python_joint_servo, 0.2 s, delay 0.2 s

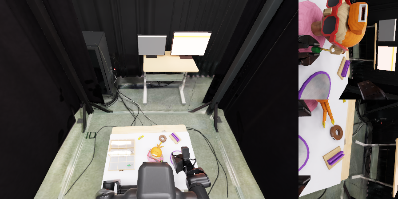R joints 27 -9 -10 -161 -18 79 -1, 364 -237 151, 82 8 -57, 12 -99 3, 105. L joints 163 160 89 -108 32 1 78, 308 -99 58, 95 -20 -24, -21 -98 0, 13. Camera -42 38 1211, 68 -4 -73, -3 -100 2
right.servo_j([0.468, -0.152, -0.174, -2.807, -0.312, 1.387, -0.022])
right.gripper.move(0.105)
left.servo_j([2.842, 2.797, 1.555, -1.878, 0.557, 0.020, 1.355])
left.gripper.move(0.013)

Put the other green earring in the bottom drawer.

left.servo_j([2.850, 2.801, 1.543, -1.887, 0.545, 0.024, 1.369])
left.gripper.move(0.005)
